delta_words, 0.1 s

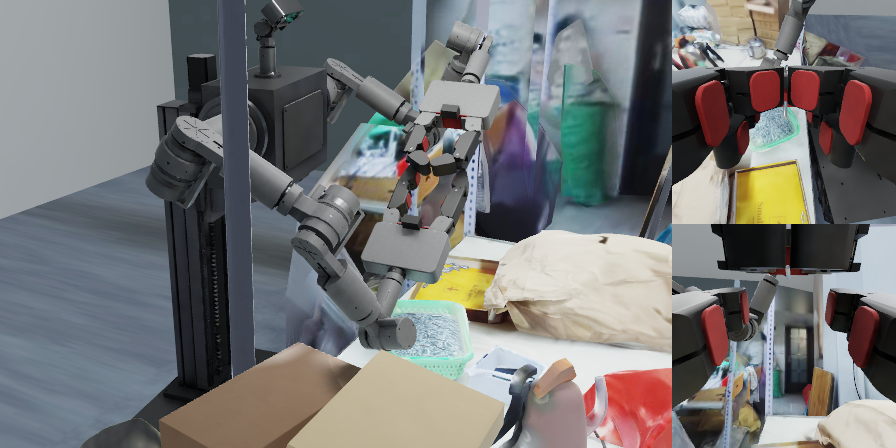R 243 542 1813, 38 -54 75, 89 0 -45, 106. L 215 516 1754, -39 54 -74, -87 3 48, 2. Base. Head 3 49. Camera 884, 0 34 94, 100 0 0

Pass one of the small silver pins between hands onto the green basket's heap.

R left 3 near 2 tipaway 0 open 1 L close 2
